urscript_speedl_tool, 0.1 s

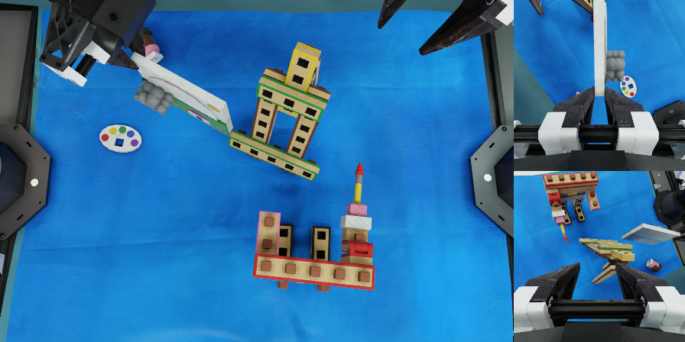R 167 416 252, -45 78 -43, -88 -30 38, 52. L -155 540 282, 35 93 -13, -50 7 -86, 12. Camera 770, 1 97 23, 100 -1 0

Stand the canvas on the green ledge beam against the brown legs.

speedl(in_tool([0.000, 0.000, 0.000, 0.00, 0.00, 0.00]), a=5) # right
rq_move(47) # right
speedl(in_tool([0.134, -0.004, 0.058, -0.09, 0.00, -0.17]), a=5) # left
rq_move(255) # left
